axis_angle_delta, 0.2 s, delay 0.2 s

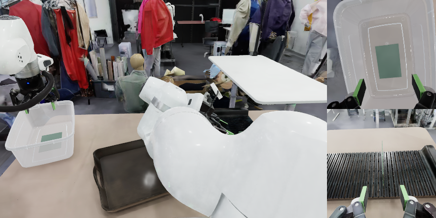R 495 -221 110, 1 -86 -51, -100 -1 0, 62. L 599 477 153, 23 8 -97, 33 -94 0, 87. Camera -135 33 533, 89 -3 -46, -4 -100 0

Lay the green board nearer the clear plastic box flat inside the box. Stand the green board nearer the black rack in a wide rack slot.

right position: -0.1 0.8 1.6; rotation: -0.82 0.25 -0.51 0.4; gripper: 6.2
left position: 0.0 0.0 0.0; gripper: 8.8
